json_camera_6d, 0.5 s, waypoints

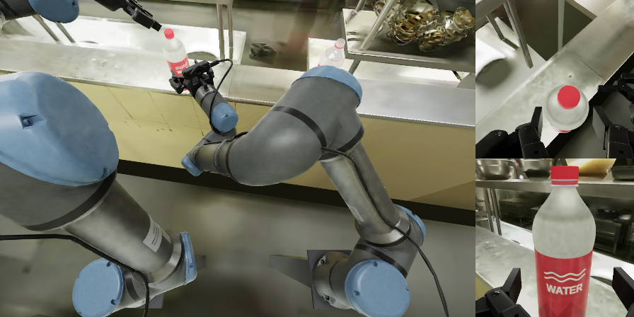R -195 -330 773, -53 -71 46, 85 -49 21, 87. L -259 -419 658, 47 0 88, 59 74 -32, 52. Camera 751, 0 -40 -92
{"right": {"position": [-0.195, -0.330, 0.773], "rotation": [-0.078, -0.501, -0.862, 0.847, -0.489, 0.208], "gripper": 0.087}, "left": {"position": [-0.259, -0.419, 0.658], "rotation": [0.654, -0.672, -0.348, 0.593, 0.741, -0.315], "gripper": 0.052}}

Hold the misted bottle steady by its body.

{"right": {"position": [-0.233, -0.383, 0.803], "rotation": [-0.076, -0.500, -0.863, 0.847, -0.489, 0.209], "gripper": 0.084}, "left": {"position": [-0.233, -0.419, 0.688], "rotation": [0.655, -0.672, -0.346, 0.592, 0.741, -0.318], "gripper": 0.052}}
